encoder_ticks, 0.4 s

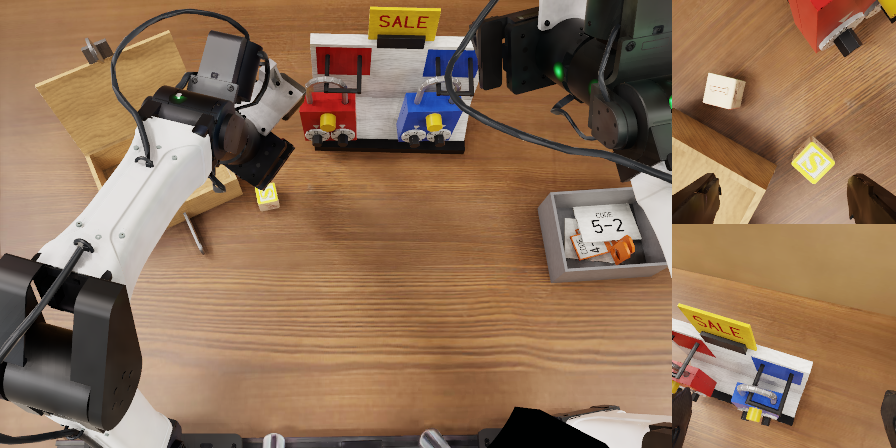R joints 10 85 93 -45 -5 -4, 419 -163 358, 77 22 -60, 27 -96 0, 90. L joints -16 102 77 -44 1 22, 392 130 136, 35 -14 -93, -60 -79 -11, 59. Camera 12 24 910, 33 0 -94, -2 -100 -1
2159,3018,3101,1541,1996,2004,90,1862,3205,2924,1548,2065,2294,59

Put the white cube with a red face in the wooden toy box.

2159,3018,3101,1541,1996,2004,91,1938,3389,3160,1378,2049,2382,58
